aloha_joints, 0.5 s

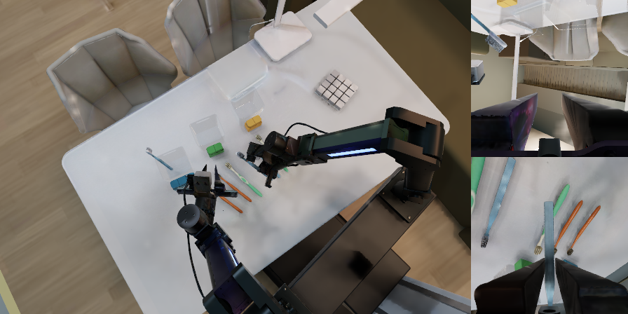R joints 31 120 59 -2 -12 7, 338 6 138, 23 42 -88, -48 83 28, 11. L joints -2 113 41 47 45 15, 432 138 257, 65 -70 -32, 71 70 -8, 25. Camera 285 172 1032, 16 -14 -98, -67 -74 0
[-0.028, 1.970, 0.715, 0.818, 0.778, 0.259, 0.30, 0.535, 2.087, 1.023, -0.030, -0.202, 0.119, 0.13]

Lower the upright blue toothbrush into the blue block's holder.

[-0.062, 1.868, 0.673, 0.721, 0.909, 0.350, 0.42, 0.476, 2.042, 0.893, 0.343, -0.422, -0.115, 0.00]
